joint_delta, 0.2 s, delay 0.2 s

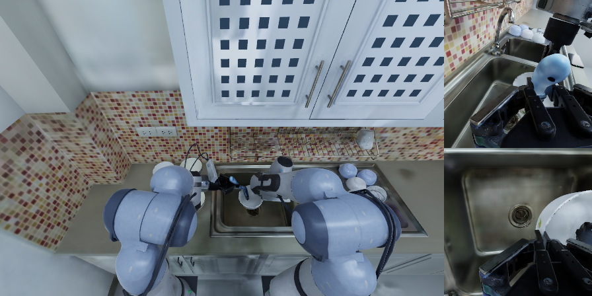R joints 19 -3 -15 -151 15 152 -8, 438 -202 102, 6 14 -99, 1 99 14, 6. L joints -73 8 61 -144 -101 113 -47, 462 -49 200, 17 -93 -34, -95 -24 18, 25. Camera -103 11 1077, 69 1 -72, 0 -100 -2

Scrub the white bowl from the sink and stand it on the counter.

R500498501496499500500494 L483565440556443526454475
